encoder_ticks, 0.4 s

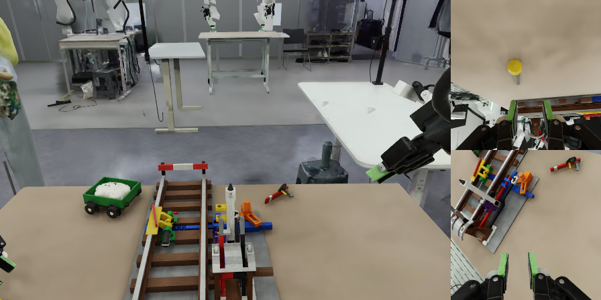R joints 3 -29 -10 -142 42 117 -54, 442 -318 240, 21 65 -73, 57 -69 -45, 25. L joints -25 -19 49 -150 -30 116 -44, 361 404 68, -2 -68 -73, 100 -5 2, 34. Camera -108 -34 557, 90 1 -43, 1 -100 -1
2080,1719,1938,434,2524,3377,1436,25,1765,1833,2606,339,1702,3369,1547,34

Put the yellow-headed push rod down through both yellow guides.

2080,1719,1938,434,2524,3377,1436,24,1781,1847,2629,348,1728,3355,1573,34
